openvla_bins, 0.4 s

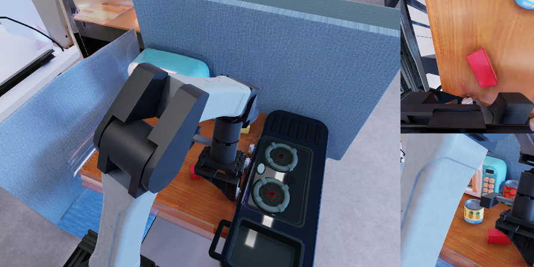R 84 137 613, -9 83 55, 35 -49 80, 48. Camera 592, 0 -62 -79

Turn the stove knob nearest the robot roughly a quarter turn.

128 127 129 130 128 128 56
